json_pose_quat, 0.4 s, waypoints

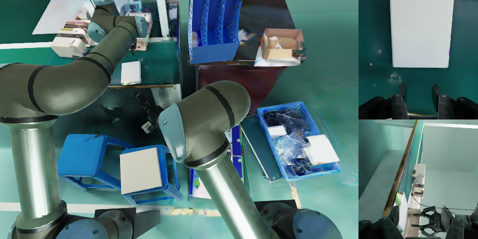R 534 215 90, 74 67 -8, 1 11 99, 66. L 855 296 67, 11 0 -99, -6 100 0, 41. Camera 90 3 753, 43 4 -90, -4 -100 -6
{"right": {"position": [0.534, 0.215, 0.090], "rotation": [0.295, 0.272, 0.683, 0.610], "gripper": 0.066}, "left": {"position": [0.855, 0.296, 0.067], "rotation": [0.057, -0.030, 0.998, 0.000], "gripper": 0.041}}

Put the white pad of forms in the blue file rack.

{"right": {"position": [0.587, 0.257, 0.029], "rotation": [0.294, 0.289, 0.642, 0.646]}, "left": {"rotation": [0.057, -0.031, 0.998, 0.001], "gripper": 0.042}}
